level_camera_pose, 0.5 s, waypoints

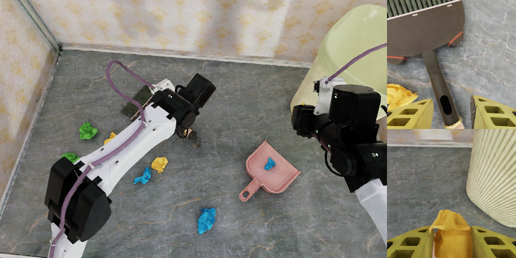R 276 541 272, 5 71 71, 100 0 -7, 27. L -55 676 336, -16 87 46, 83 -14 55, 30. Camera 757, 0 92 39, 100 0 0
R569635318505571571600500493027 L486669334484587546583486555030

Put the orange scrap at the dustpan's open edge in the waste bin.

R570612313511564576599499486000 L485670331470584546568485572055
